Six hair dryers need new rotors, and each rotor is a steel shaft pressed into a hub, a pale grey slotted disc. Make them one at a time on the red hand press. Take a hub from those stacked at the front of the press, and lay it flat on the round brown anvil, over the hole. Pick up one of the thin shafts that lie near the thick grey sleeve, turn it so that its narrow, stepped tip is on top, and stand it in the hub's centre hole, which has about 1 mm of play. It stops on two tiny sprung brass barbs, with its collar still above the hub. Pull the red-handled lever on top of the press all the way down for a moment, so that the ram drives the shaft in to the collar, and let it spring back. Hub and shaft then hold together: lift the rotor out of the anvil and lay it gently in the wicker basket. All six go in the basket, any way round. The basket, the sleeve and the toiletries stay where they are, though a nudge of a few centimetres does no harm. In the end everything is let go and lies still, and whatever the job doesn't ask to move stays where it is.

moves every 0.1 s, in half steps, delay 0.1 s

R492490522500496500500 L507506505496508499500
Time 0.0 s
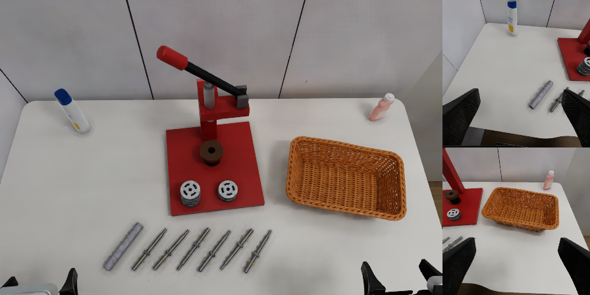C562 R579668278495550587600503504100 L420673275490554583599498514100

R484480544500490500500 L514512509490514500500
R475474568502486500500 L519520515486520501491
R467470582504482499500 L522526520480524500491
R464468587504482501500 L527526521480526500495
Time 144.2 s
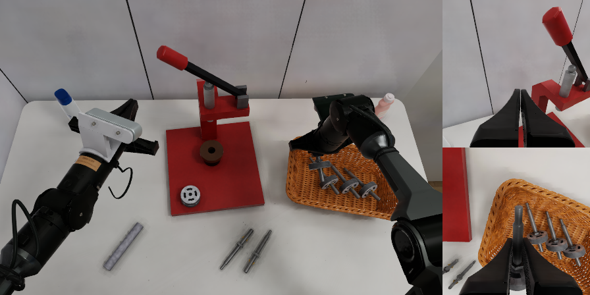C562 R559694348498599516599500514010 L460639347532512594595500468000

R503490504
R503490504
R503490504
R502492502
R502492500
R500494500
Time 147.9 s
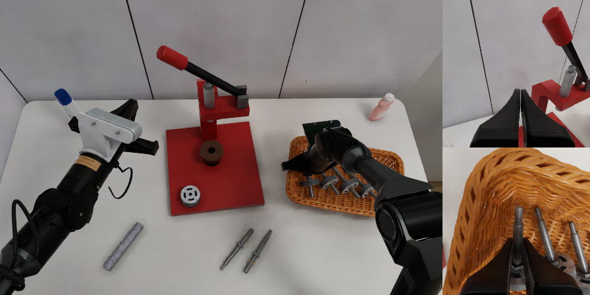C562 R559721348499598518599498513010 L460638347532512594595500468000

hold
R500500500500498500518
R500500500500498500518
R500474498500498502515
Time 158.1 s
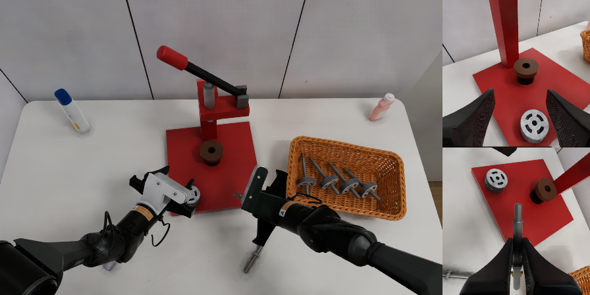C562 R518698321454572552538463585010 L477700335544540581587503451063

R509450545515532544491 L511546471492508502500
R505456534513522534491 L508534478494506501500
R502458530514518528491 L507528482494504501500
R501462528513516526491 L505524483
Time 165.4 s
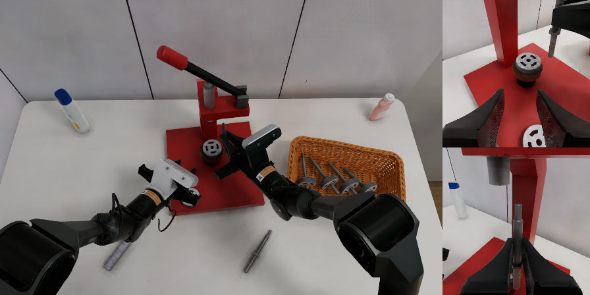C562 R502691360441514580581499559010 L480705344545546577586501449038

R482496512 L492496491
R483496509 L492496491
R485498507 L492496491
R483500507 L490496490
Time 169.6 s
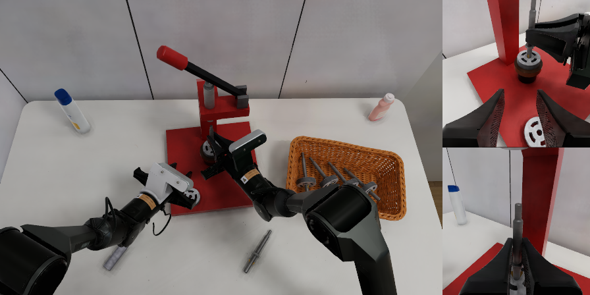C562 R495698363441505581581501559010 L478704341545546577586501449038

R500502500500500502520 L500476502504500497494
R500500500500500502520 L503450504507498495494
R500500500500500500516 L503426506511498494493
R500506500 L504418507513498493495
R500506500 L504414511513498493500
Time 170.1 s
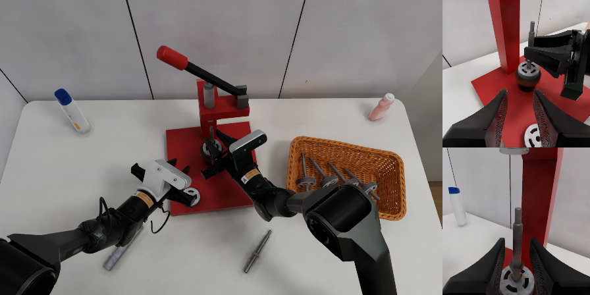C562 R495697363441503581581501559029 L478695342546540579586501449030

R508506488 L507410513513498493495
R516504477 L508410511513498493495
R522500469 L508410509513498491500
R516488478 L507438507509500494500
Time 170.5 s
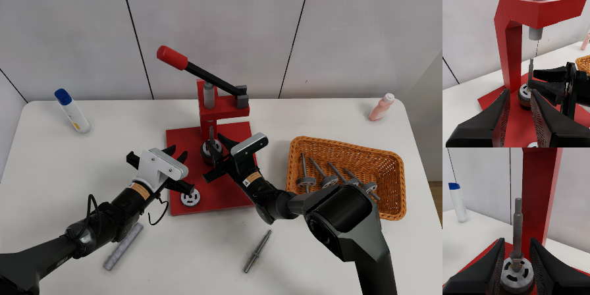C562 R496700361441506581581501559029 L478681344547532583587501451024

R522488475496500499500 L507436507509500496495
R530494468490500492500 L508428509511500496495
R537502462486500489500 L510414508513500493500
R527504472488500490500 L509434506509500494500
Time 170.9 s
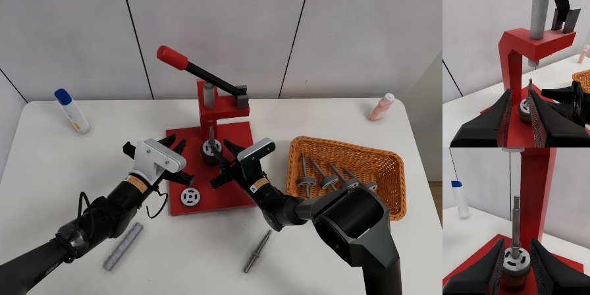C562 R501699356441510581581501559029 L479670346547524585587501451019

R517504482491500494500 L509434506509500496495
R508502490493500495500 L507428507511500496495
R507502493495500495500 L508414509513498493500
R505502495 L507434505511500494500
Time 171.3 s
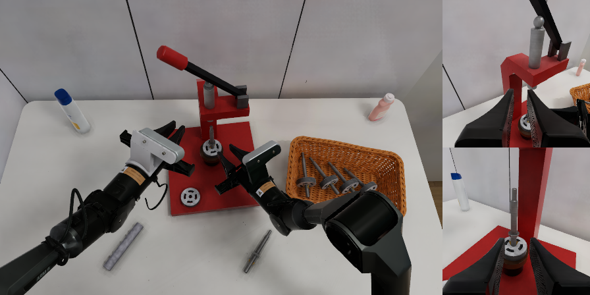C562 R503699353442516580581501559029 L479658347547517586588501452015

R505502495 L509432504509500494495
R507502495495500497500 L509426506511500494495
R507500495495500497500 L510412508513500493500
R505500495 L507432505509500496500
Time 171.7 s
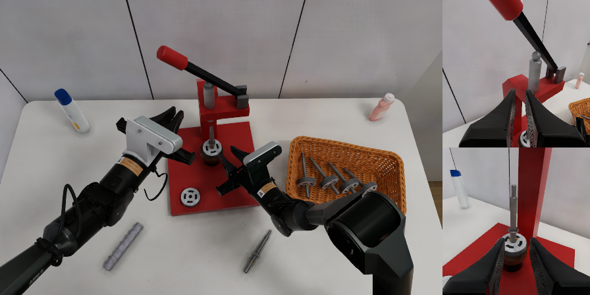C562 R504700352442518580581501559029 L480646349547509588588500452011

R505500495495500497500 L509432504509500496500
R507502493495500497500 L509428504511500496500
R507502493495500495500 L509414506513498493500
R505502495 L507432503511500494500
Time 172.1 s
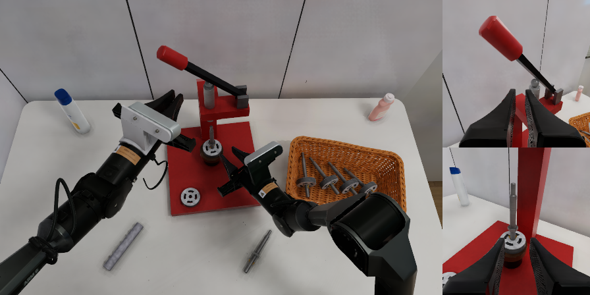C562 R505700352442520579581501559029 L481635350547502588588501453011

R505502495 L509432504509500494495
R507502495495500497500 L511426506509500494495
R509502492495500497500 L512414510513500493500
R505500495 L512438508509500496500
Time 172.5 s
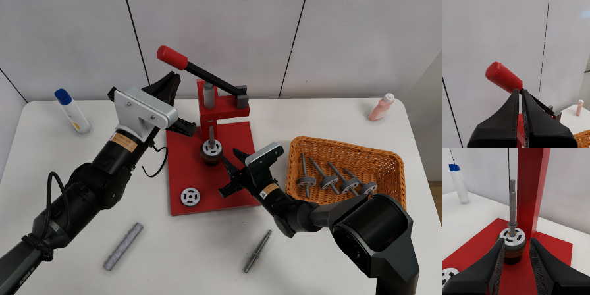C562 R506701351443522579581500559029 L481622351546493589589500454002

R505500495495500497500 L524462530506500499496
R507500495495500497500 L537478554
R507502493495500497500 L544484569500500500500
R509502492495500495500 L515516554494496503500
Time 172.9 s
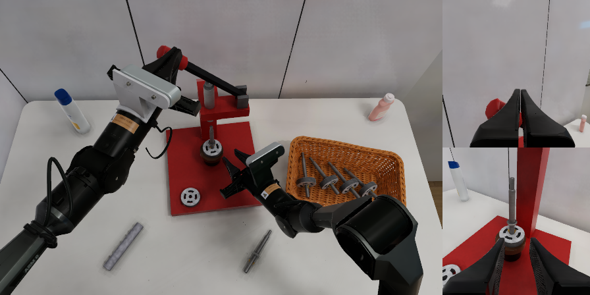C562 R507701350443524578581500559029 L484612356545487588589500454000

R508504490493500495500 L481548538491492504500
R507502493495500495500 L468554525491492506500
R509502492495500497500 L458564516489490506500
R509502492495500497500 L447578512485488507500
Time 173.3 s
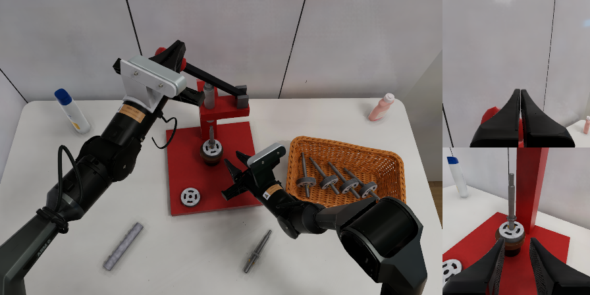C562 R508701349444527578581500559029 L484615360544488589590500456000

R509502492495500497500 L443582513483488507500
R507502493495500495505 L445592513481488508500
R507504493495500495505 L447598512481488506500
R507504493495500495500 L452592514481488506500
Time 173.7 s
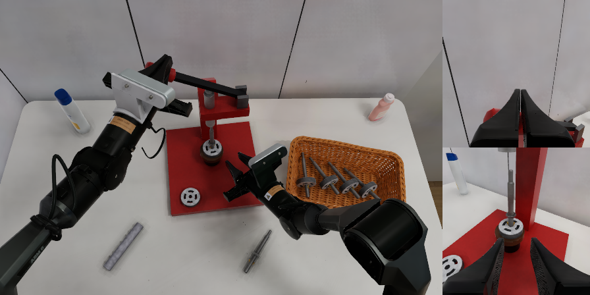C562 R509702348444530577581500559032 L477625360540494592592501460000

R509504492495500497500 L458598512481490506500
R509502492493500497500 L462604512481492506500
R509502492495500497500 L466598513481492506500
R509502492495500495500 L474604511481494506500
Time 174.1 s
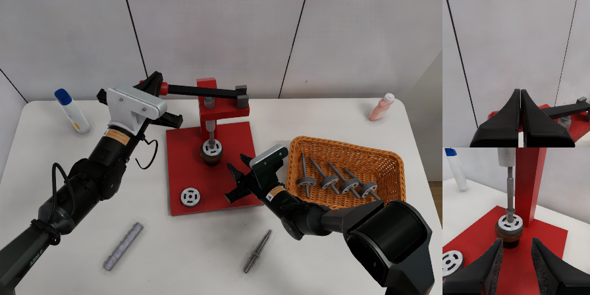C562 R510702347444533576581500559033 L471635360536499593593501464000

R508504490495500495500 L476620513479494508500
R507502493495500495500 L478618514477494509500
R509504492493500495500 L481628518473494509500
R509504492493500495500 L483640518469494508500
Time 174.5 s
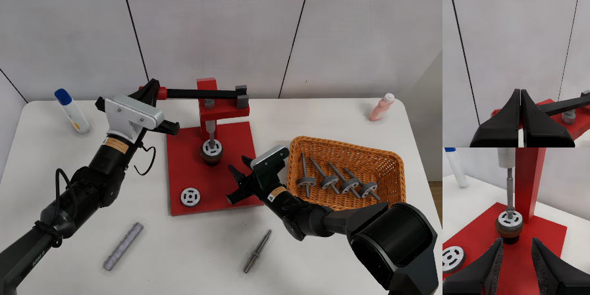C562 R511703346445536576581500559033 L469639359535497593594501465000

R511504492493500495500 L485634517469494508500
R508504490495500495500 L487622517469494508500
R509502492 L491588514475496507500
R507502493495500497500 L492564512481496506500
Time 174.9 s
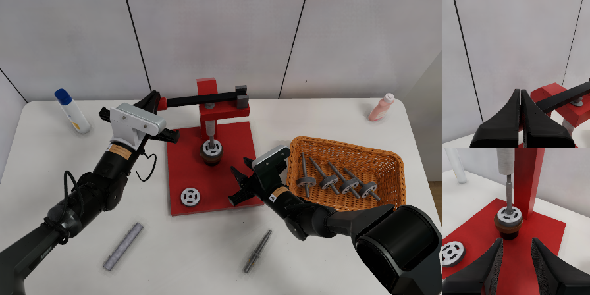C562 R512703345446539575581500559033 L468649360534503594594501466000

R507502493 L488546502483496505500
R507502493495500497500 L484532491483496505500
R507502493 L479504474485498505500
R507502495495500497500 L478474460489498504500
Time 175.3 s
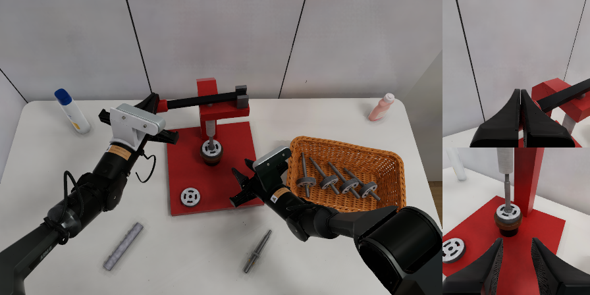C562 R513704344446541574581499559033 L467651360533507594594500467000

R505502495 L482472463491498504500
R505502495 L485474464493500504500
R505502495497500496500 L490480467493500504500
R505500495 L490482467494500501500
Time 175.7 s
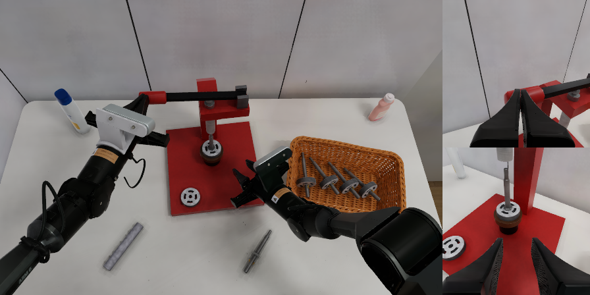C562 R514704344447542573581500559033 L463645354532509594595500468000

R505500495 L492484471494500503500
R503500495 L493484477
R504502497 L496474480
R504500497498502498500 L497470482
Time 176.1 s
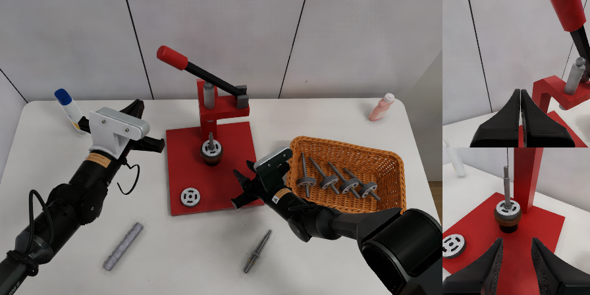C562 R514704343447543573581500559033 L462644351531514594595500469000

R504500497 L497468482
R504500497 L497468482
R504502497498500498500 L498468482
R504502497 L499468484
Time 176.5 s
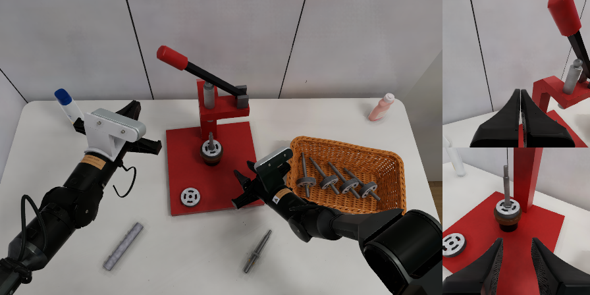C562 R514704343447544573581500559033 L461642349531514594595500469000

L500472488
L502476491
L505476493
L505476495506502499500
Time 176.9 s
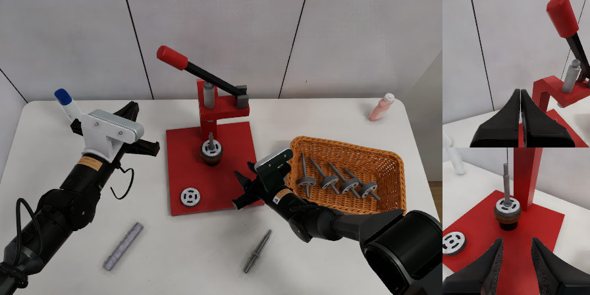C562 R515704342447545573581500559033 L460642348530515594595500469000

L505478495506502499500
L505476495506502499500
L505478495
L504484497
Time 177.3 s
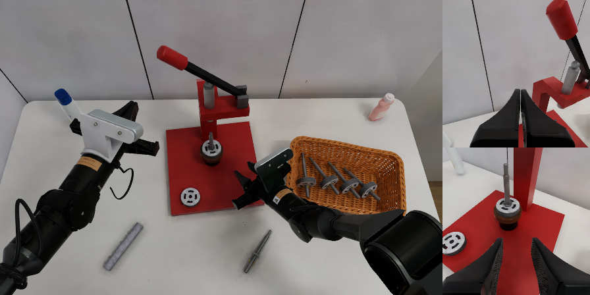C562 R515704342447545573581500559033 L460640347531514594595500469000

L502492498
hold
hold
hold
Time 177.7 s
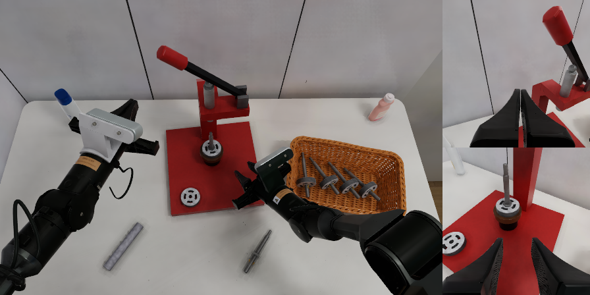C562 R515704343448545573581500559033 L460639347531512594595501469000

hold
R486500511505506503500
R474502523509512506500
R453502542518520511500 L503508504498500500514
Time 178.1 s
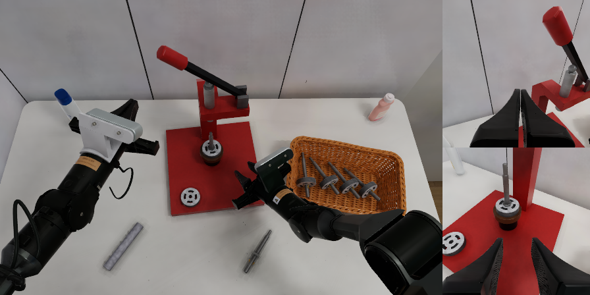C562 R514705343448544573582500558033 L460639347531512594595500469000

R436498557525526515500 L505516505498500500506
R450494547523522512500 L505516505
R450494547525524513500 L507524507
R445496552527526515500 L508532509496500503500
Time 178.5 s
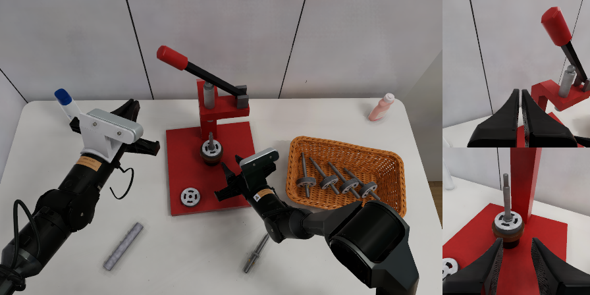C562 R506706349455534583588500548033 L461639347532512594595500468002

R452496544523522512500 L506532509
R459494551518518509493 L508538509494500503505
R461494561514514507493 L510542510494500503505
R465492562511508504488 L512552510494502503507
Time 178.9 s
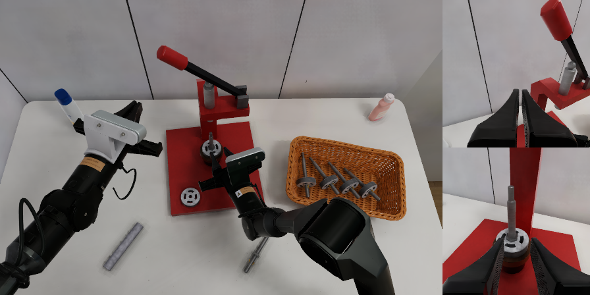C562 R499707357463523590592501538029 L462641347532513594595500468003

R474494552506504501491 L514562511493502504505
R486498531504502499476 L514564509493502504506
R495504517502502498480 L516564509493502505500
R498504509500502498490 L516564509493500505506
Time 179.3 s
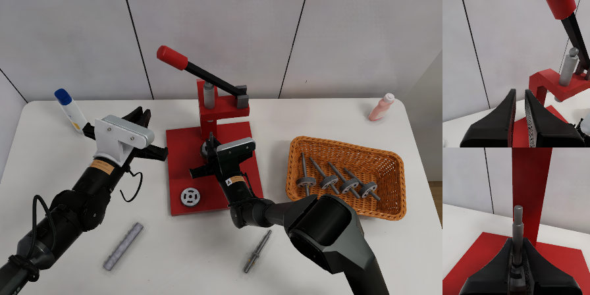C562 R494705364464519591593501536010 L464649348533517593594501467011

R499504506500502498490 L516564507493502505500
R499480504500502500490 L515566505493502505506
R499456504 L515566503493502505505
R498428502 L516566501493502505506
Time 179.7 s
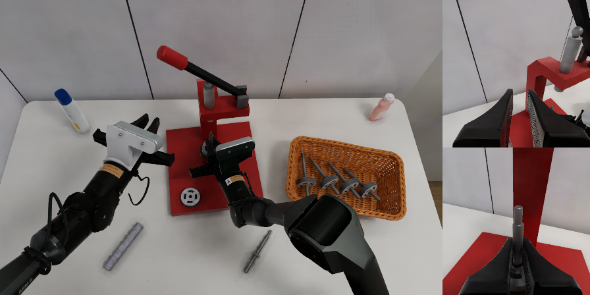C562 R494705364464520591593501536010 L466657349533520592594502466018

R500404502 L515564501495502505500
R510406500507502503490 L514564499494502503506
R520420498509502502490 L514564497493502504505
R546450497507502503490 L513560495493504504507
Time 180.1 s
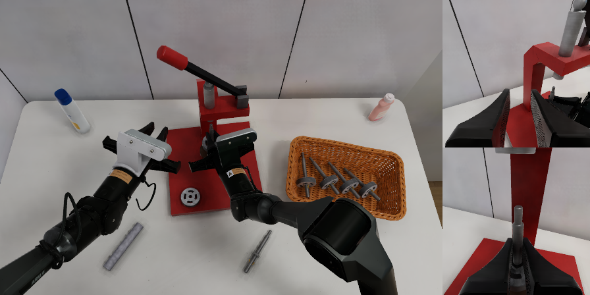C562 R495696364465522591593501536010 L469665349534524591593502464025

R571468496506502501490 L511558494495504505500
R573474500507500503490 L509550494494502503500
R573470500509500504490 L509546494
R574462502511498506490 L507544495494502503500
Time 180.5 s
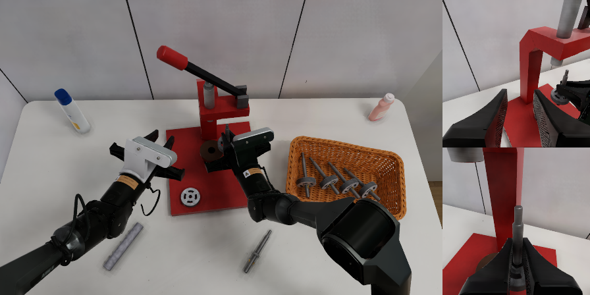C562 R506696363466525591594500535010 L471672348536526590592503462031

R580458501513498506490 L507546495494502503500
R556458503513500506490 L504538497
R550450515512500500490 L505538493496502503508
R552440526511500492490 L506542491496502503508
